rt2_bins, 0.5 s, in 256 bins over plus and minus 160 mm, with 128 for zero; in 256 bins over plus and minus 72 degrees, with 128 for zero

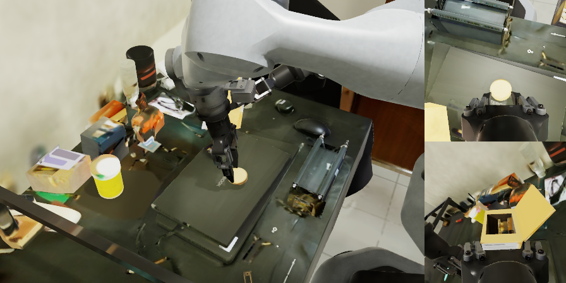R 495 -14 131, 60 65 -47, 24 -71 -66, 64. L 418 108 67, -25 -6 -97, -27 96 1, 41. Camera 159 675 771, 35 -63 -70, -87 -49 0

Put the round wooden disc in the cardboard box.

0 128 128 128 128 128 128 188 152 97 205 110 74 82 255
